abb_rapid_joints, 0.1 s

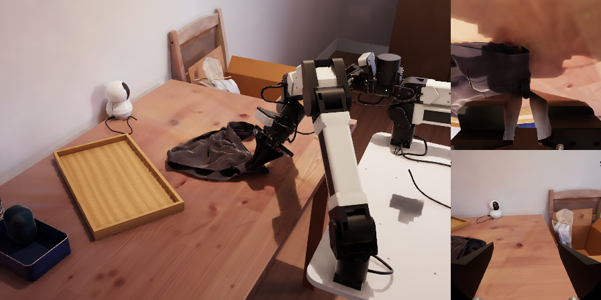R joints 0 3 0 0 1 2, 245 -304 164, 100 -2 -6, -2 -100 -4, 88. L joints -55 138 110 -79 -41 -112, 321 36 32, 38 56 -74, -78 62 6, 9. Camera -82 1022 717, 38 -77 -52, -89 -45 1
T_ROB_R: MoveAbsJ [-0.1,2.6,0.3,0.3,1.1,2.0], vmax, fine, tool0;
T_ROB_R: g_MoveTo 87.8;
T_ROB_L: MoveAbsJ [-55.0,138.2,110.2,-79.0,-40.6,-112.3], vmax, fine, tool0;
T_ROB_L: g_MoveTo 9.1;

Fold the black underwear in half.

T_ROB_L: MoveAbsJ [-55.6,139.8,114.9,-82.0,-38.2,-116.9], vmax, fine, tool0;
T_ROB_L: g_MoveTo 0.0;
